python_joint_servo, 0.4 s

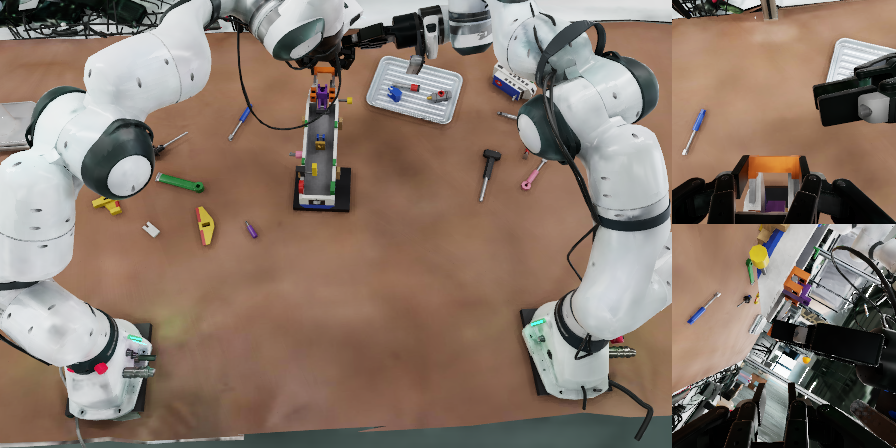R joints 30 40 -15 -86 101 100 115, 641 -47 306, -8 99 -13, -51 7 85, 26. L joints -37 36 -13 -73 21 119 -48, 586 7 274, 28 -2 -96, -9 -100 -1, 52. Camera -271 20 1221, 43 -2 -90, -4 -100 0
right.servo_j([0.521, 0.705, -0.262, -1.507, 1.755, 1.746, 2.000])
right.gripper.move(0.026)
left.servo_j([-0.638, 0.631, -0.220, -1.278, 0.368, 2.077, -0.837])
left.gripper.move(0.052)

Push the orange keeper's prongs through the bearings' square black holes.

left.servo_j([-0.645, 0.612, -0.218, -1.308, 0.377, 2.078, -0.855])
left.gripper.move(0.012)
